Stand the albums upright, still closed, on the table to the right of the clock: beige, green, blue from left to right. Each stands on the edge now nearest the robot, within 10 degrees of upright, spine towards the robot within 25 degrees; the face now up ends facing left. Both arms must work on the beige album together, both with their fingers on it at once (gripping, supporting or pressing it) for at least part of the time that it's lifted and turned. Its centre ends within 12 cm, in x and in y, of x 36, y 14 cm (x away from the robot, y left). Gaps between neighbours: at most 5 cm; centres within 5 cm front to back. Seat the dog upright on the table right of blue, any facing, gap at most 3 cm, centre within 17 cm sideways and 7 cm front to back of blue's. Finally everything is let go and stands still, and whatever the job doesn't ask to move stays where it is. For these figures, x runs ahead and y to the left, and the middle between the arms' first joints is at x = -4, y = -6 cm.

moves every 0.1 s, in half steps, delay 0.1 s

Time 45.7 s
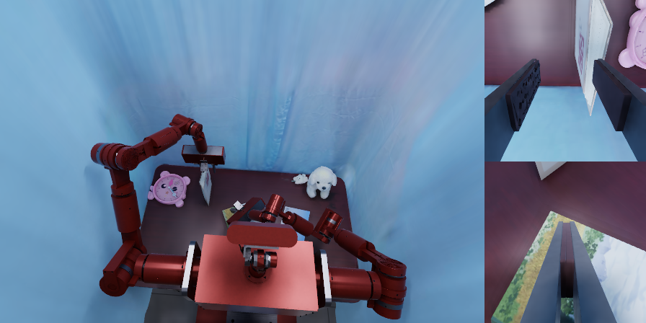C556 R494786372455580540573506569000e587757334 L466747403504600509400503507042e423643349

R634522499451528493500e531522490
R628516491456524495500e533520490
R615512484462522497500e531518490
R597506479468516498500e528514492
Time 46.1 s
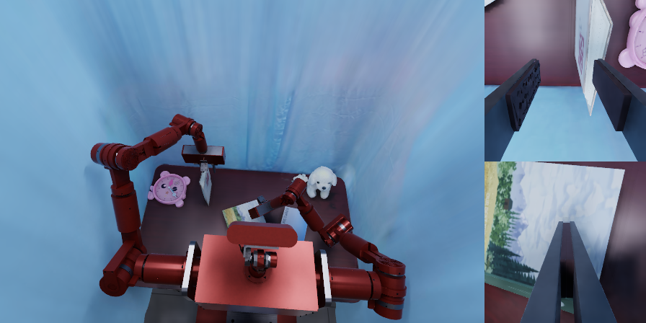C556 R522790372466592518585522548000e593761332 L466747403504600509400503507042e423643349

R573502481476512500500e522510495
R541500489486506501500e514506495
R516500497e504502498
hold
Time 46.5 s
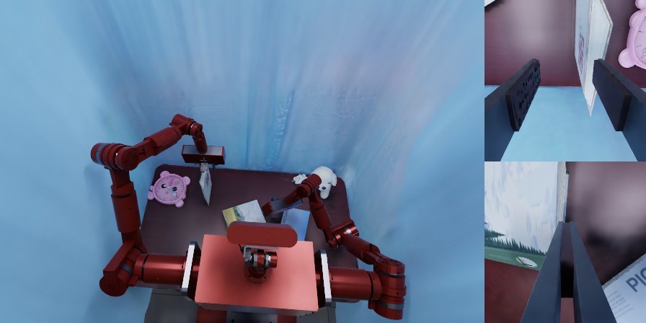C556 R535791369467594507588528538000e597763331 L466747403504600509400503507042e423643349

hold
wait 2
L508512493500508502500e506502502
L526544470500528504500e522508504
L544584437498554506500e541514507
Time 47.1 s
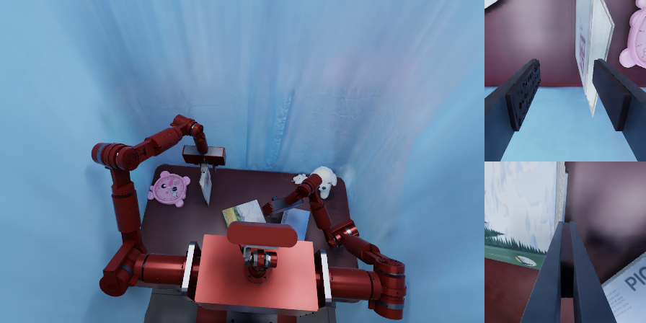C556 R535791369467594507588529538000e597763331 L468749401504600509401502512042e425644349

L553616402497574508500e559522510
L553630372493584509500e569530509
L546630349490590507500e573534507
L531618338488588503500e568534503
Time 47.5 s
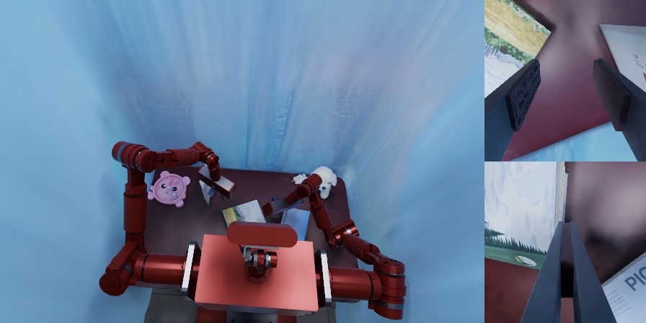C556 R535791369467594507588529538000e597763331 L479773379502600504423499563042e436648351

L516596345488578499500e560532500
L505568371490560497500e546526499
L501538420494536498500e528516498
L500514470498514500500e512508499
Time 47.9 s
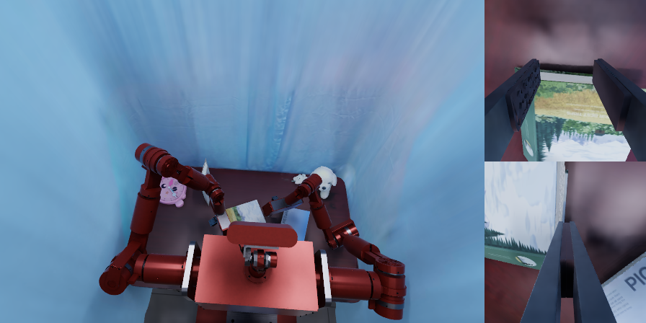C556 R535791369467594507588529538000e597763331 L482791350502600495463505593042e447654351

L500502496
hold
hold
hold
R500512500 L500510498500500500460
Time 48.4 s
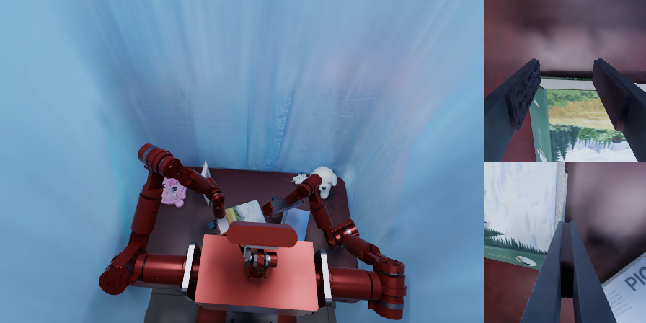C556 R535791369467594507588529538000e598763331 L482792348502600495467506594042e449655351

R502524500 L500518498500500500460
R502528498 L500522498498500500473
R502530498 L500522498498500500493e497524518
R502530500 L500522498
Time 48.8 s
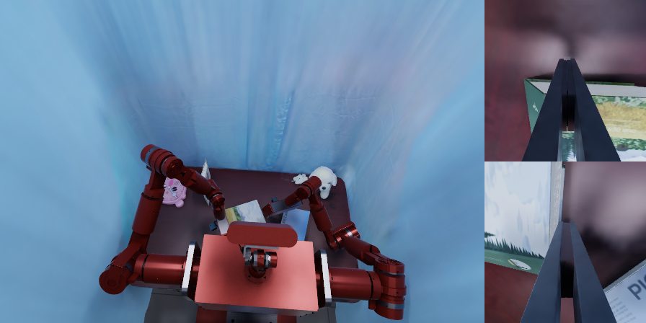C556 R535795369466594507588529538000e599765329 L482795348502600494467506594000e450657352

R502528500 L500522498
R490518497e508502497 L512514503
R480508493e498498502 L522506506
R475504490 L527504508e499520512
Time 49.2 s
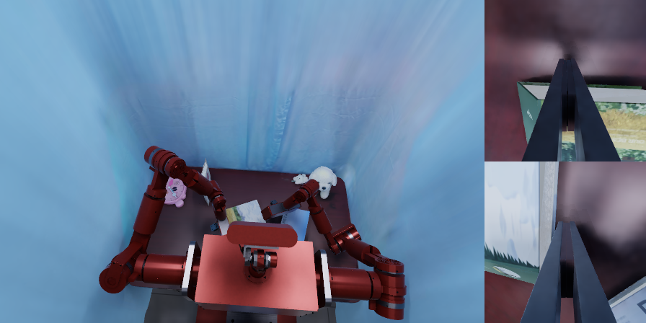C556 R534800368467594506588529538000e600766327 L484799349502600494467506594000e451661355

R475502492 L522504506e495520514
R480500493 L520502507
R484498495 L519500507
R488486501504498500500 L515500509
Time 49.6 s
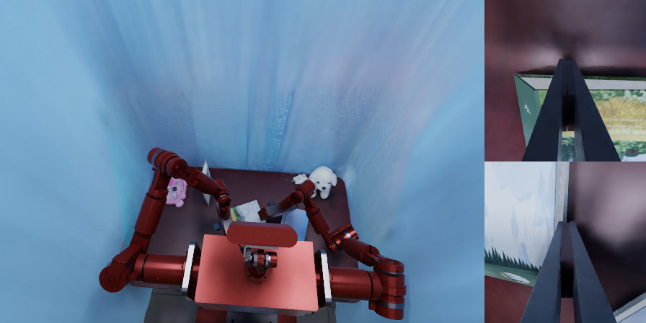C556 R531801368469595507589527536000e598766327 L486800349500600493467506594000e451665357

R492476507508494497500 L513500509e483516517
R495470508510490497500e510480527 L511502509500500496500e477518522
R495470510508490499500e514478529 L511500511
R495470510508490499500 L513500511500498496500
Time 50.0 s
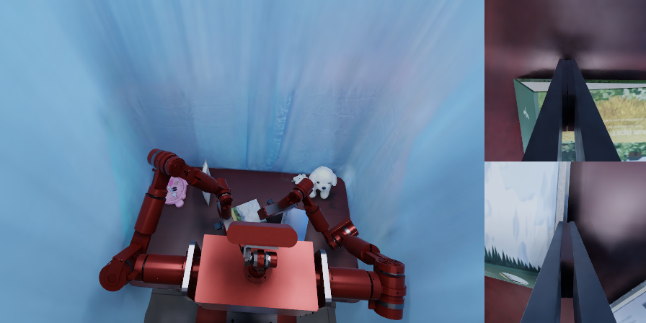C556 R532797370471595511589522541000e598763330 L487800350499600492467507594000e449668359

R495474508508492499500 L511500511
R497478510506490500500 L513500513498498498500e485518515
R501480516506490500500 L519500519e485524517
R501478518506490500500 L519502521500496498500
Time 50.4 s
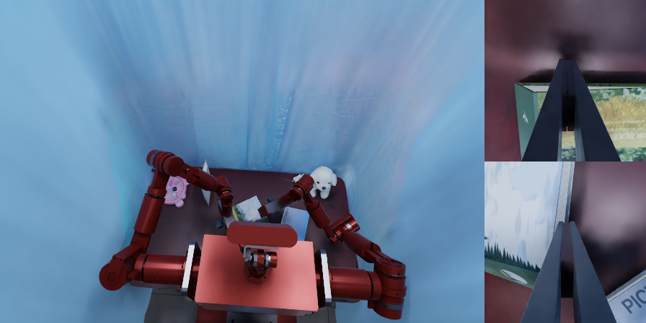C556 R532792373472595515587518547000e599760334 L488801352499600491465509593000e447670361

R501480518506490500500 L519502521
R501480518506490500500e514478523 L519500521500496496500
R501484514504492498500e513478521 L517502517e487518513
R501484516504492498500 L519502519500496498500
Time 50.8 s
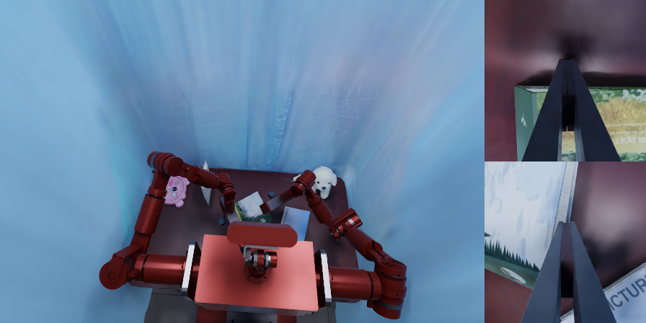C556 R534788377473595517584514553000e601756338 L491801355500599490463509592000e446673363

R501484518506490500500 L521500521
R500500500500500500500 L500500500500500500500
R500500500500500500500 L500500500500500500500
R492498495 L511496511
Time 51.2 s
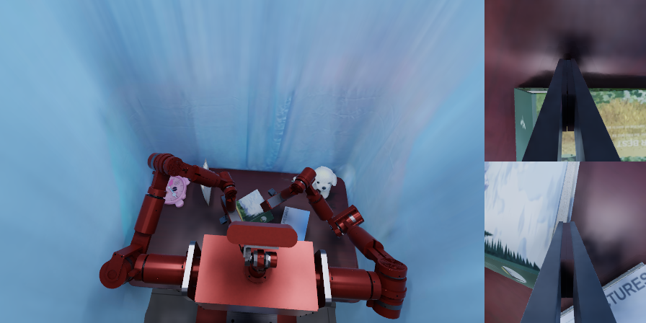C556 R534787379473595518582513555000e602754340 L492801356500599489462510592000e445675364

R498496502 L509498507
R496498498 L504500502
R498494504502496500500 L513500511500498498500
R501488512504492500500 L521500519500496496500
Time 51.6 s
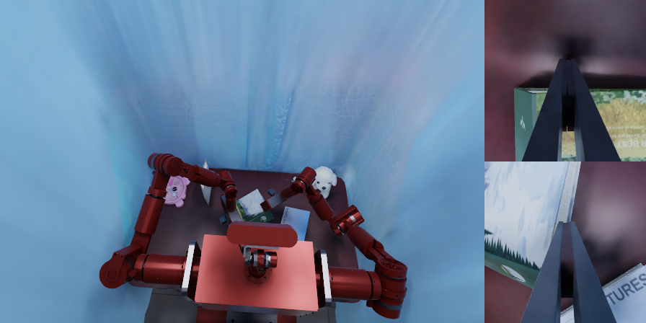C556 R534786380473595518582512556000e602753341 L492801357500599489462510592000e445676364

R501486516504490500500 L525500520502496496500
R499486514504490500500 L526500522502496496500
R499486514504490500500 L526500524502496496500e493522511
R499490508502494500500 L519500517e489520511
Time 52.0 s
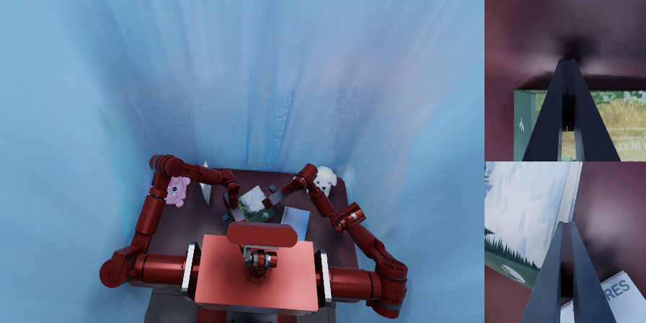C556 R536784384474594520579509560000e603751343 L495802360501599489460510591000e446678365

R499488508502492500500 L517500517500496496500
R499484514504490500500 L522500523
R501482518506488500500 L524502524500496496500
R501484518506488500500 L524502524500494498500
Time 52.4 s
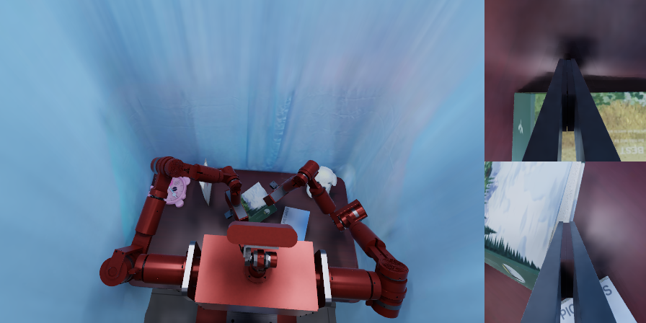C556 R537781388474594522576506565000e604748345 L498802364502599488458512590000e445682366

R501484518506490498500 L524502524500494498500
R499486516504490498500 L520500523e498524506
R497482512506488498500 L520502523500496496500e494526506
R493478513508488497500 L522502523500494496500
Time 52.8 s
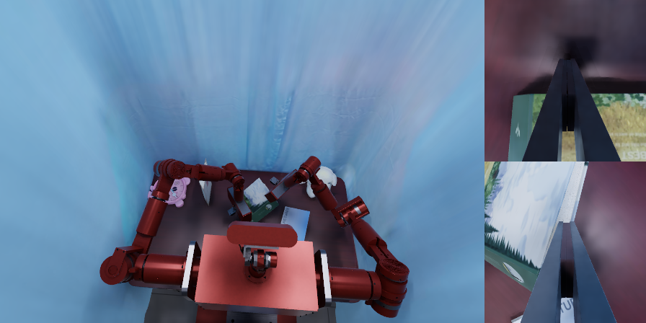C556 R537777392474594524571501570000e605745347 L501803367503599488456512589000e446686367

R500500500500500500500 L500500500500500500500
R500500500500500500500 L500500500500500500500
R494500494 L508494503
L504498500
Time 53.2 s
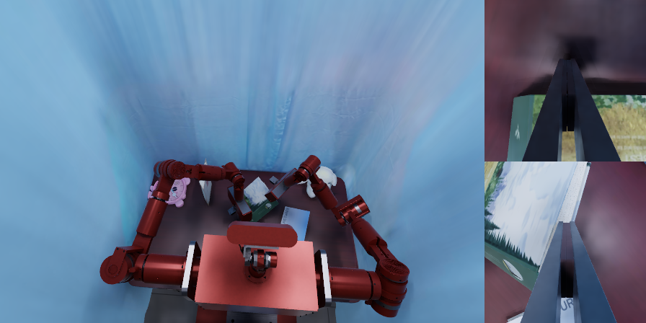C556 R537776393474593525569499572000e605744348 L501803368503599487455512589000e445687367

R498500496
hold
R496494502502496500500 L509500511500498498500
R496486506506492498500 L517500521502496496500
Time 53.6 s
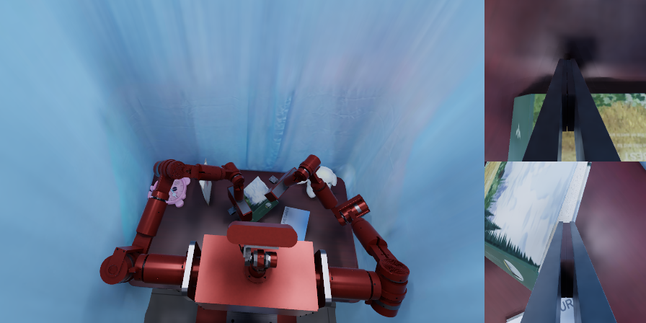C556 R537775393474593526568499573000e604743348 L502803369503599488455512588000e445687367

R497482508506490498500 L520500523502496494500
R495484508506490498500 L522502523500496494500
R494488504504494498500 L517502517
R488488497506494498500 L509500507502498494500
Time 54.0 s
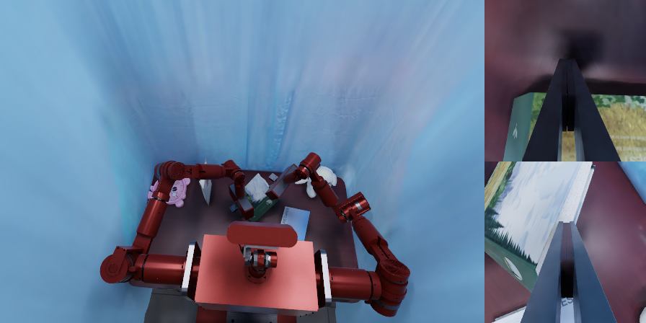C556 R537772395475592529564493577000e604741350 L504803372506599487453514587000e445690368

R481484489508492497500 L502498504503498492500
R477482486508492497500 L502498502503498490500e467502510
R477482486508492495500 L502498502503498490500e467504510
R477482488508492495500 L502498502503498490500
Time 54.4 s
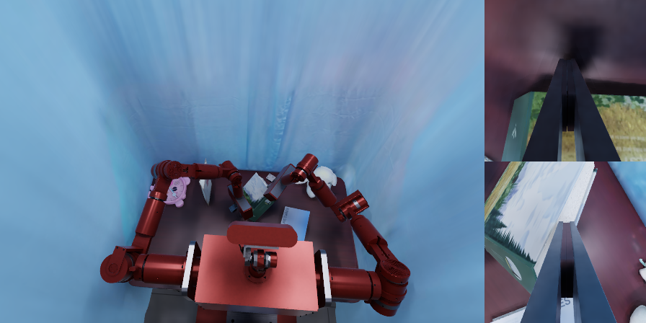C556 R534769394476591533560487579000e602739351 L504804372511599489453515587000e441690369

R479482487506492498500 L502498502503496492500
R479484485506492498500 L500496502503496490500
R477486486508492495500 L498496502503498488500
R477486486508492495500 L498496502503498488500
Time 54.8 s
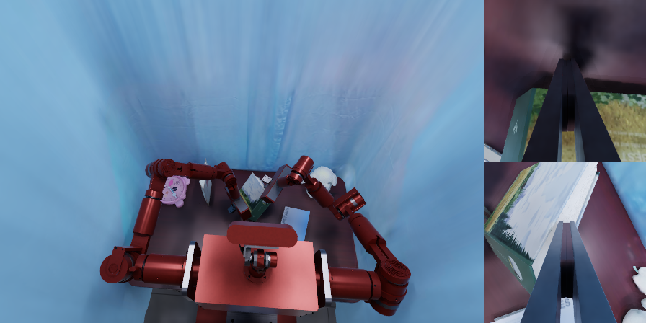C556 R529765392476590537554481582000e599736352 L505804372518598492453516587000e436689370

R477486486508492495500 L498498500503496490500
R477488486508494495500e489478509 L498498500503496490500
R477488486508494495500e491476509 L498496500503496490500
R479488485508492495500 L498498500503496492500
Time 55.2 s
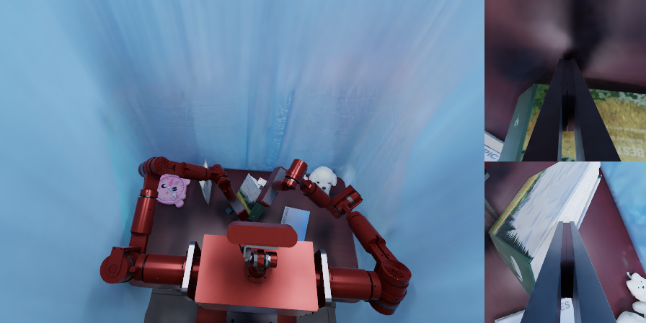C556 R525762389478588541549474583000e596733353 L504803372526596494452518586000e430688371

R477490486508492495500 L498498500503498492500
R475492486508494495500 L498498498501498492500e476504504
R475492486508494495500 L498498500501498492500
R477490486508492495500e484474507 L496500498502498494500
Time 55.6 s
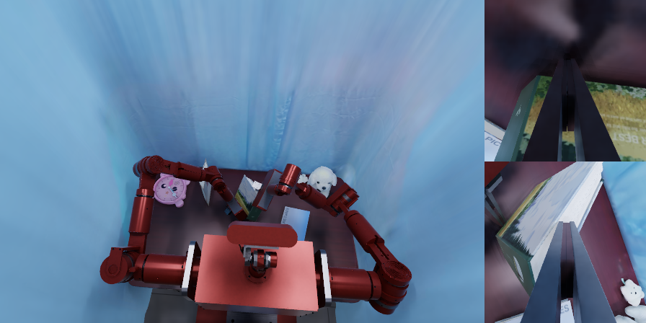C556 R520760386478587545544468584000e592730353 L504802373533594497451519585000e426687371

R479492487506494496500e488472507 L498500498500498494500
R479494487506494494500 L498500500
R477494486508494493500 L496500498498498498500
R477496488508494495500 L496500496
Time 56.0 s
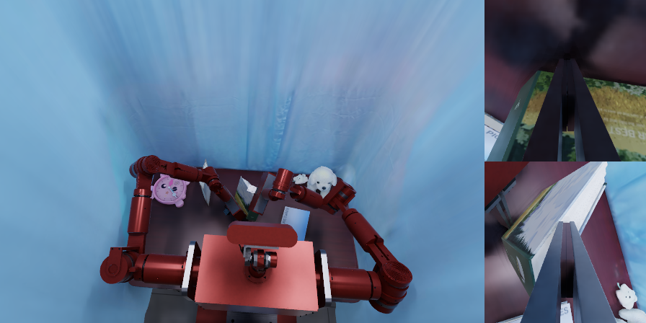C556 R515759383480586548538462584000e588726354 L504802373536593498450521584000e423688372

R477498488508494495500 L496500498498496498500
R477498486508492495500e486476503 L496500498
R475498486508492495500e484472503 L496500498
R477498488508494493500 L496502498
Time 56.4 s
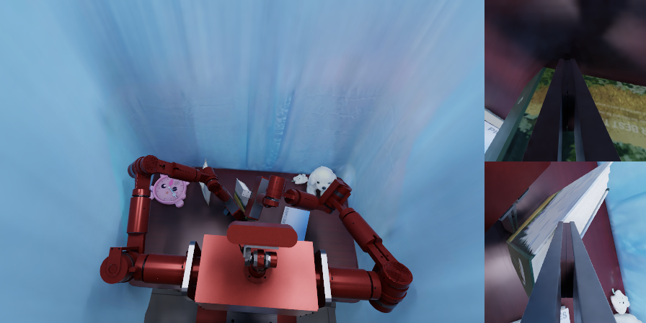C556 R510758380480584551532456584000e584723353 L504801372538592497450523583000e422688372

R481500489506496496500 L496502498
R487500493 L498500498
R494490496 L490500495
R498482500e501472508 L483500489
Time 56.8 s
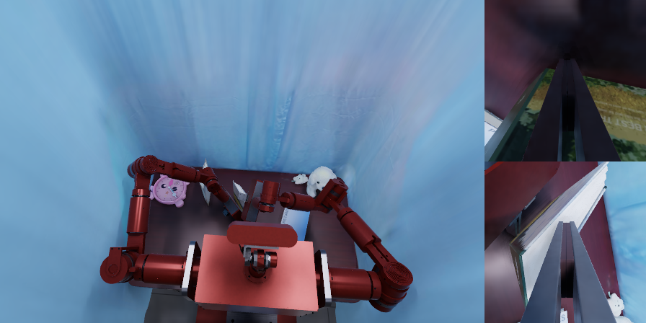C556 R507758378481582553529453583000e581721353 L503802371538592497450523583000e421687372

R500484500e505470510 L483490491
R504488500 L485480493500504502500
R504492500 L488474495
R504492498 L489474493500504500500
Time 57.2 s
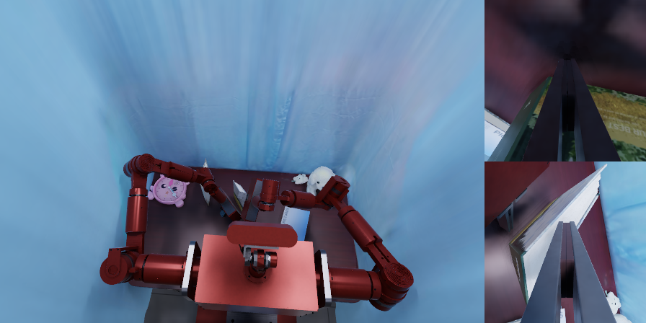C556 R507755377481582553529453583000e581717354 L500799370537593497450523584000e419685372

R504492498 L488476495502506500500
R502494498e506480506 L488478495
R504494498e509476507 L490476495502508502500
R506492500 L490476495502512504500
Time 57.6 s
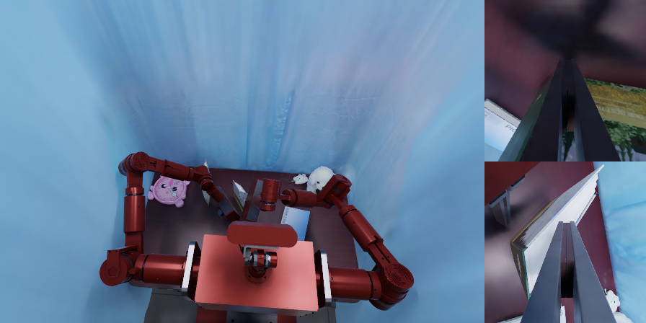C556 R507754377480582553529453583000e582715355 L498794369537593496453522586000e415681371

R506494500 L490474495502512504500
R506494498 L490474495502512502500
R506492498 L490474495502512502500
R504494498 L490480495502510502500
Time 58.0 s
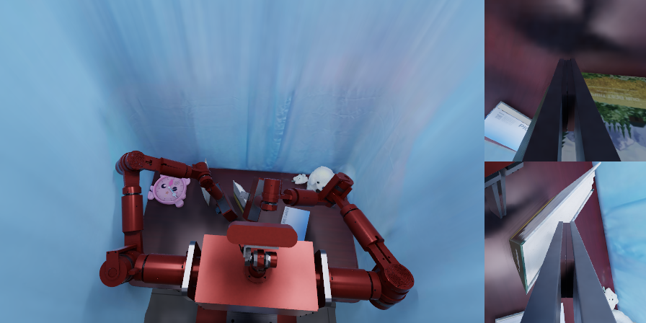C556 R509753376481582553528453583000e583713355 L495789368535594495461519590000e413678370

R506494498e508480505 L492478497504516504500
R508494495e510476505 L492474497504520506500
R508494497 L492474495504520504500
R504496498 L492480497504516504500
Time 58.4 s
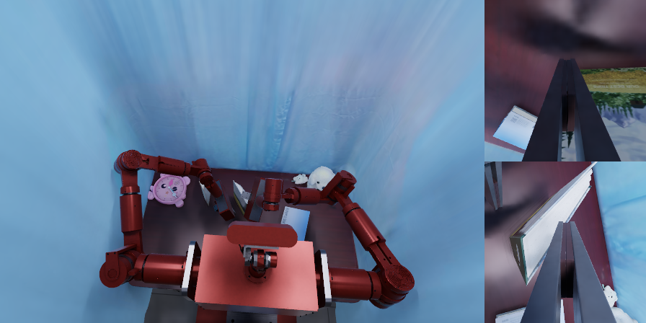C556 R510751376481582553529453583000e584710356 L494784367531595493472516595000e412676369

R506494498 L492480499504518504500
R508492495 L494476496504526506500
R508494497e510482505 L494478496504524506500
R508494497e510478505 L494476496506524506500
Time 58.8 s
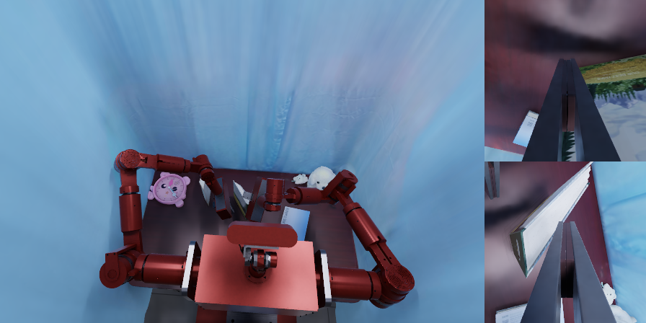C556 R511750375481582553529453583000e585709357 L492779366527596492487512598000e411674368

R510492497 L494474498506530506500
R506496498 L498484498504518504500
R508496497 L498484498504518504500
R510494495 L496478498506530506500
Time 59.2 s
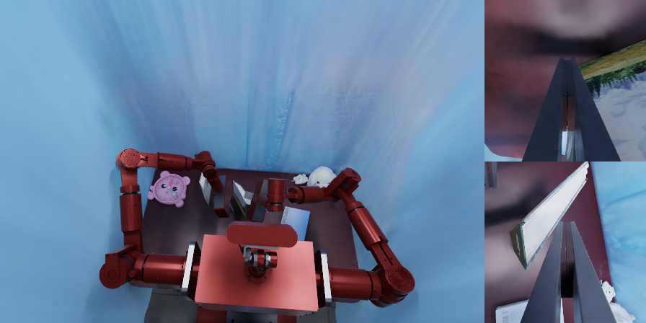C556 R513749374481582553528453583000e587706357 L491775366523597492504508600000e413672367

R510492495 L498476500509536507500
R512492495e512480503 L498476500509536507500
R512494495e512478503 L500476502507534508500
R512494495 L500478502507534508500
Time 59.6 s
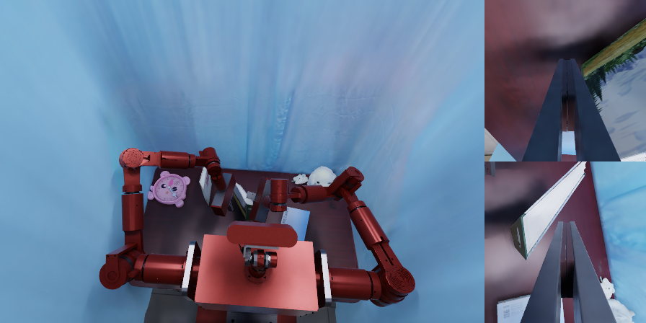C556 R515747373481582553529453583000e588704358 L491770366516598493529503596000e416670367

R512492495 L502480502509534507540
R512492495 L504480504509534507540
R512494495 L504480504507532508540
R512494493 L506482506507532508540
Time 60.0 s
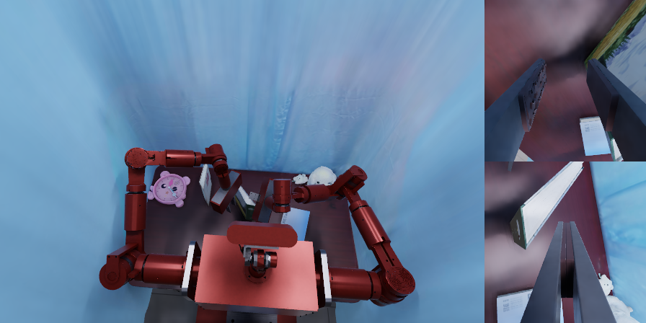C556 R517746372481582553528453583000e590702358 L492765367509599495552500586041e421668366

R514492493e514476503 L509482507509534507524
R516492493e516474503 L509482507509534507506
R518490495 L513482509507534508500
R518492493 L517482511507534508500
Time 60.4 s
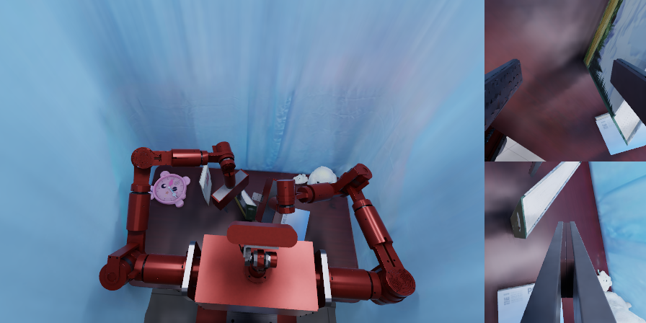C556 R520744371481582553529453583000e593699359 L494761368503600499571498570073e427666364

R510494495 L510490505504518504500
R510496495 L511492507502510502500
R514494495e514478501 L515490511502514504500
R516494495e516474501 L517492511504514504500
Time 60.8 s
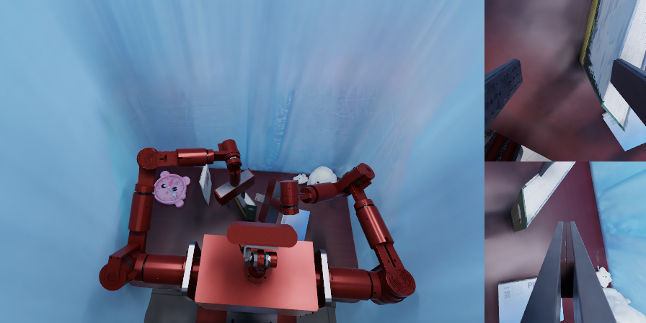C556 R523743369481582553529453583000e594698359 L497758371500600502581499559073e431666363

R514492495 L517492509504512502500
R512494495 L515492509502512502500
R510496495 L513494509502510502500
R508496495 L511496507
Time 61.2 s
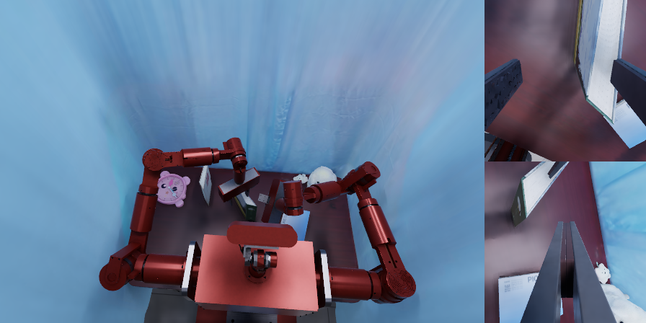C556 R526742368481582553528453583000e597695359 L500757373499600505586498551073e435666362

R508496497e510478499 L510498505
R506498498e512476499 L510500505
R506498498 L508500505
R506498498 L508498505
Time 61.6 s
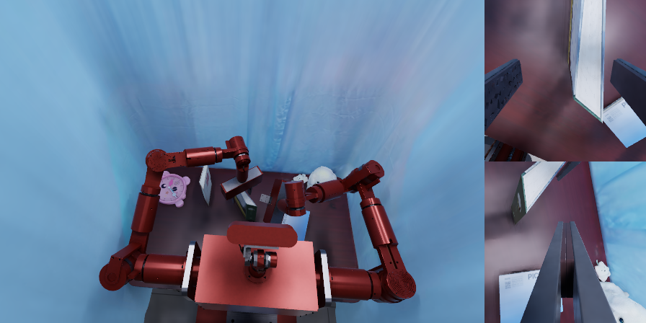C556 R527741368481582553529453583000e599692359 L503755375499600506587498550073e438666362

R506498498 L506498506
R504498498 L506500504
R504498500e508480497 L506500504
R504498500e510476497 L504500502
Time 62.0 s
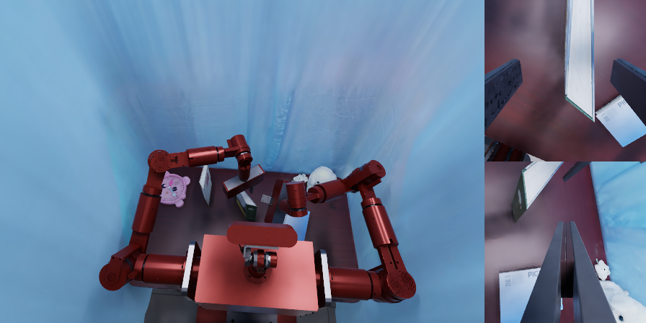C556 R528741367481582553528453583000e599691359 L504755376499600506587498550073e439666362

R504498500 L504500502
R502498498 L504500502
L504500502
R502498500 L502500502
